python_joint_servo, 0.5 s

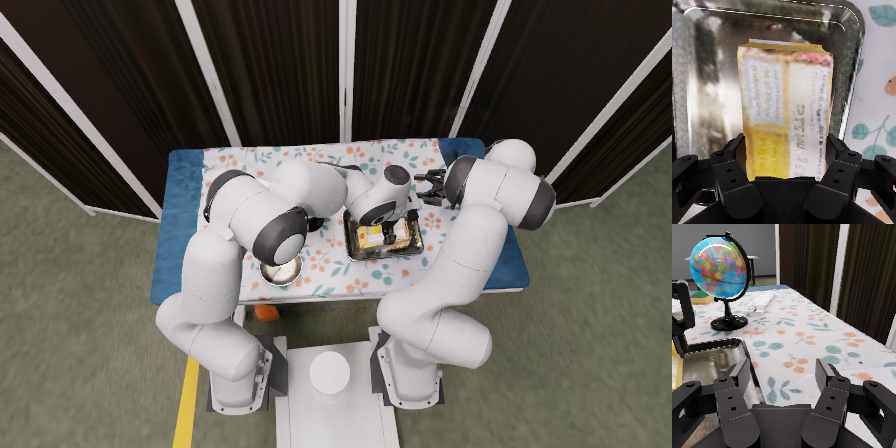R joints -26 39 -8 -113 72 91 161, 531 -323 103, 26 93 -24, 96 -27 0, 59. L joints -35 27 -16 -118 12 144 -24, 376 -201 71, -1 1 -100, -98 -19 1, 66. Camera -188 -35 1235, 46 -1 -89, -3 -100 -1
right.servo_j([-0.452, 0.684, -0.138, -1.972, 1.248, 1.585, 2.805])
right.gripper.move(0.059)
left.servo_j([-0.605, 0.478, -0.272, -2.068, 0.204, 2.513, -0.418])
left.gripper.move(0.066)

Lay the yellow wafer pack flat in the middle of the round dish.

left.servo_j([-0.606, 0.472, -0.273, -2.078, 0.204, 2.525, -0.417])
